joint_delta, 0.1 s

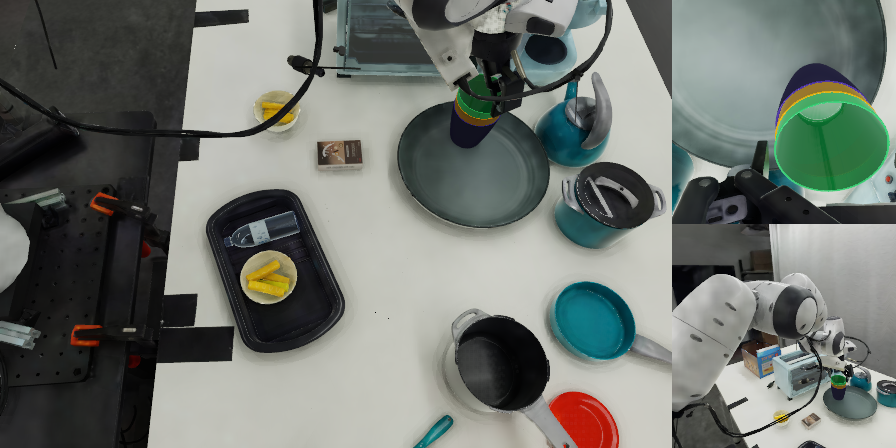R joints 7 46 11 -86 -14 144 8, 735 214 122, 19 6 -98, -28 96 0, 88. Camera 466 -281 692, 4 44 -90, 100 -7 1

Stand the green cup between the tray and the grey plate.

R502508497503499506505497
